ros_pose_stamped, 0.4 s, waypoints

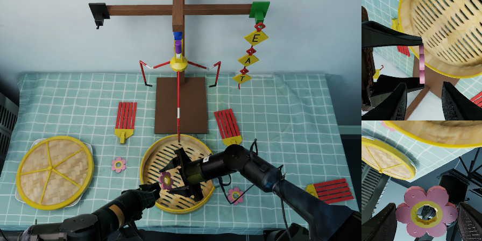R 161 32 202, -9 78 -61, -86 -38 -35, 56. L 125 75 246, 52 -48 -71, -9 80 -60, 31. Camera 0 -10 949, 41 1 -91, 0 -100 -1
right_pose: {position: {x: 0.1609, y: 0.0320, z: 0.2018}, orientation: {x: -0.790, y: 0.428, z: 0.254, w: 0.358}}
right_gripper: {position: 0.0558}
left_pose: {position: {x: 0.1253, y: 0.0753, z: 0.2460}, orientation: {x: -0.127, y: 0.916, z: -0.293, w: 0.241}}
left_gripper: {position: 0.0315}

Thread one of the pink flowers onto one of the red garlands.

right_pose: {position: {x: 0.1607, y: 0.0312, z: 0.2042}, orientation: {x: -0.789, y: 0.425, z: 0.258, w: 0.361}}
right_gripper: {position: 0.0449}
left_pose: {position: {x: 0.1250, y: 0.0749, z: 0.2452}, orientation: {x: -0.126, y: 0.917, z: -0.292, w: 0.240}}
left_gripper: {position: 0.0320}
